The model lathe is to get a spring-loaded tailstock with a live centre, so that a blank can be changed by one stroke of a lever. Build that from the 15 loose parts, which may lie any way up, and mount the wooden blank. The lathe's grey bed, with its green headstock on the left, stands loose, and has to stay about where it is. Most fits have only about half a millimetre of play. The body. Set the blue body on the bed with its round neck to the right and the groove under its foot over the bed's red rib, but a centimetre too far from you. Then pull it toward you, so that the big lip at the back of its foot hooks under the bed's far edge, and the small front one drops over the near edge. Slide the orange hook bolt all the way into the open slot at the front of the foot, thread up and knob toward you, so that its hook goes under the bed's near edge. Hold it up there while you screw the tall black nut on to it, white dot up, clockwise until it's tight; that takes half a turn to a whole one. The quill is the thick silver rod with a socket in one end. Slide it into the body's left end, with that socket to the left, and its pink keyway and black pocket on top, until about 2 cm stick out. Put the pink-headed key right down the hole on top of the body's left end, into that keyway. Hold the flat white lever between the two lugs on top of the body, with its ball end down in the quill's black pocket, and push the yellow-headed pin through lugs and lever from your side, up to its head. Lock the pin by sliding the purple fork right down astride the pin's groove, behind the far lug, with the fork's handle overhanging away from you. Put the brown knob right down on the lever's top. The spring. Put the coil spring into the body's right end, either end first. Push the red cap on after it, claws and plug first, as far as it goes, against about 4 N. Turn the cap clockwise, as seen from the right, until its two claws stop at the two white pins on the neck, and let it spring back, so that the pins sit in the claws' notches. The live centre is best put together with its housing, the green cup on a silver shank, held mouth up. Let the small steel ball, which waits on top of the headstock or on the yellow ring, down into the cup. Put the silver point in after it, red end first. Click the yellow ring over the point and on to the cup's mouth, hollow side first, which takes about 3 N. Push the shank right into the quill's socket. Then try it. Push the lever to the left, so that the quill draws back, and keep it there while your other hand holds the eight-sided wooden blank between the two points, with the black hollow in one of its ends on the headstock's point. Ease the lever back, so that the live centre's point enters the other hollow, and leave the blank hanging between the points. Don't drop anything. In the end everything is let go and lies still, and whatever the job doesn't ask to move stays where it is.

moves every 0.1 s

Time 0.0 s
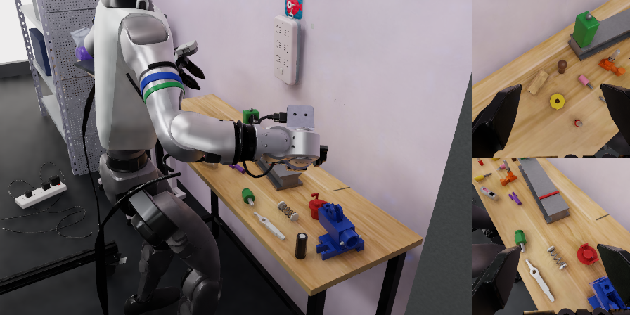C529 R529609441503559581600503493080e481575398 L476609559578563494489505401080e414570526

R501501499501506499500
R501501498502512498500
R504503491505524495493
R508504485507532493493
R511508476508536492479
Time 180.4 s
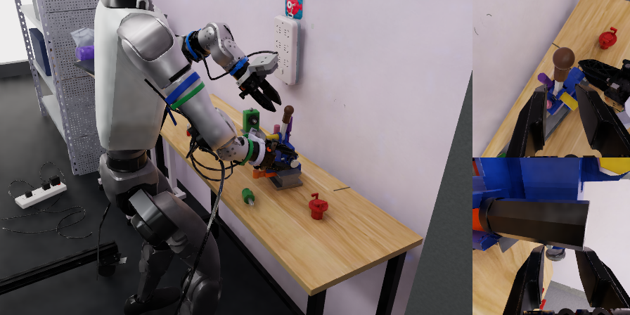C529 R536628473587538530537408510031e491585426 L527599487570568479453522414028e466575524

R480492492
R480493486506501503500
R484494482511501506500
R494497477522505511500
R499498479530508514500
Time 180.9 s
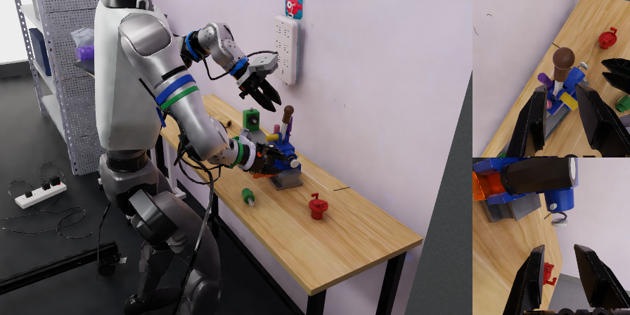C529 R530627464585542532545411495031e487584416 L527599487570568479453522414028e466575524

R505498481535514515507
R508496486536518514507
R511496489535523513511
R513497488532526512507
R513499487530529512509
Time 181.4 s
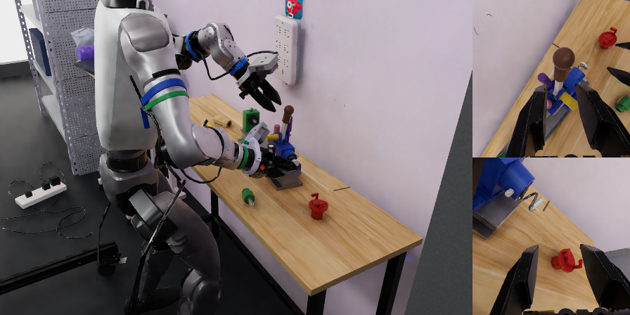C529 R533627458586544527551436442045e481585409 L527599487570568479453522414028e466575524

R512500488528531511506
R512502488526533511508
R511504487525534511506
R510507486523535511506
R509508485521535510500
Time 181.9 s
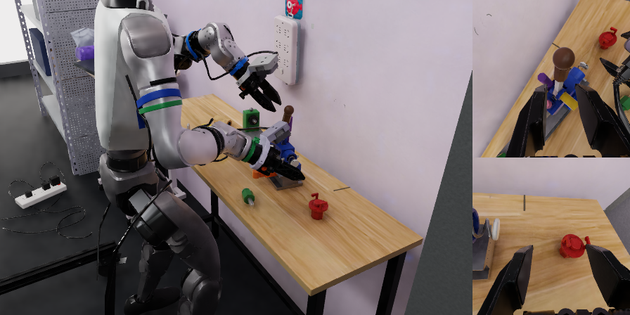C529 R537628454586552502519472406056e476590417 L527599487570568479453522414028e466575524

R507510485519536511500
R508510486519536510500
R506511486517536511500
R505513485515536511500
R506514487511528509500
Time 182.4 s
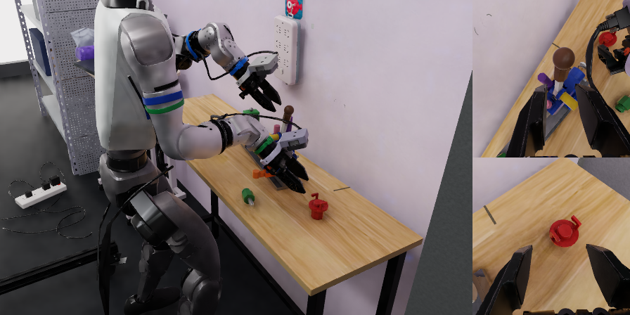C529 R541632450571566476470497405056e477592429 L527599487570568479453522414028e466575524

R507516488508521507500
R506514491504511504500
R505511495502505502500
R502506499
R501502502
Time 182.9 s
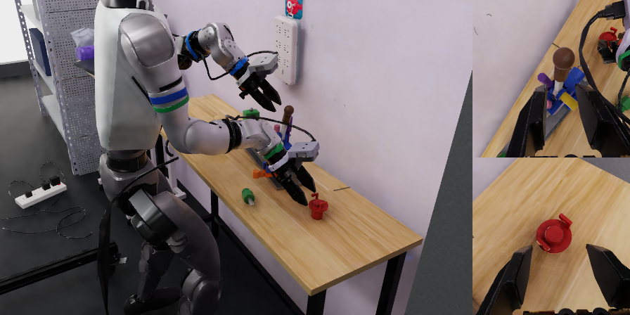C529 R543637446563571468457498410056e480591433 L527599487570568479453522414028e466575524

R500500503
R500500503
R500499504
R500499504
R500499503
R500499503
R500499502
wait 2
